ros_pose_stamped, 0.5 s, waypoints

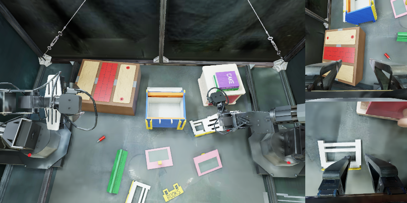R 104 -232 22, 28 9 -96, 28 -96 -1, 28. L 90 260 240, 38 -42 -83, -91 -1 -41, 59. Camera -154 8 792, 42 3 -91, 3 -100 -1
right_pose: {position: {x: 0.1043, y: -0.2317, z: 0.0220}, orientation: {x: -0.979, y: -0.142, z: -0.144, w: 0.024}}
right_gripper: {position: 0.0285}
left_pose: {position: {x: 0.0900, y: 0.2604, z: 0.2401}, orientation: {x: 0.646, y: -0.704, z: 0.294, w: 0.002}}
left_gripper: {position: 0.0590}

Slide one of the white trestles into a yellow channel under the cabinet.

right_pose: {position: {x: 0.1038, y: -0.2330, z: 0.0092}, orientation: {x: -0.978, y: -0.142, z: -0.149, w: 0.027}}
right_gripper: {position: 0.0286}
left_pose: {position: {x: 0.0897, y: 0.2604, z: 0.2398}, orientation: {x: 0.647, y: -0.703, z: 0.294, w: 0.002}}
